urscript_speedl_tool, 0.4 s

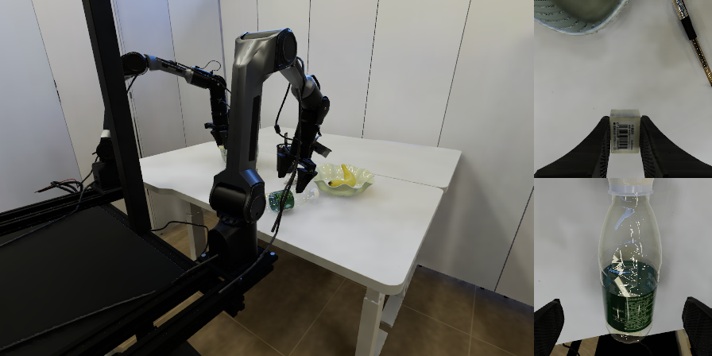R 68 288 733, -26 97 -1, 43 11 -90, 90. L -165 252 1006, 5 100 2, 86 -3 -51, 21. Camera 376, 0 36 93, 100 1 0

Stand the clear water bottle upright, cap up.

speedl(in_tool([0.018, 0.009, 0.088, -0.14, -0.24, 0.06]), a=5) # right
rq_move(23) # right
speedl(in_tool([0.237, -0.093, -0.012, -0.03, 0.23, 0.64]), a=5) # left
rq_move(255) # left
